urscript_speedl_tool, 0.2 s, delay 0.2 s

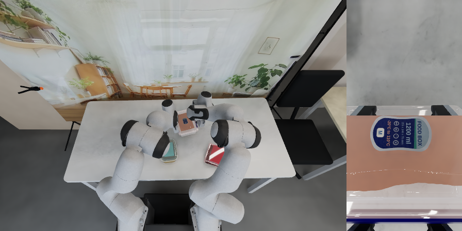R 164 1153 756, -14 99 -2, -23 -1 97, 48. L -1 1166 721, 16 98 6, -23 -2 97, 49. Camera 1255, -1 82 57, 100 1 0

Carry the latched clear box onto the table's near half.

speedl(in_tool([0.047, -0.009, -0.095, -0.01, 0.00, 0.06]), a=5) # right
rq_move(90) # right
speedl(in_tool([0.020, 0.003, -0.129, 0.02, 0.01, 0.06]), a=5) # left
rq_move(92) # left
